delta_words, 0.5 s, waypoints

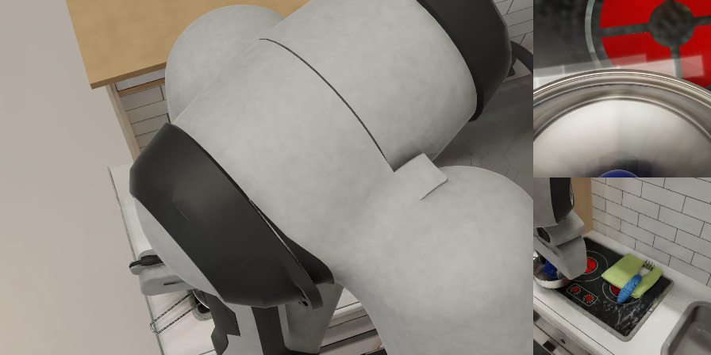R -46 1020 259, 0 100 -1, 99 0 17, 49. Camera 1051, 0 93 36, 100 0 0

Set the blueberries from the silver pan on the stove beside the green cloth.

R down 3 away 1 tipaway 0 close 49
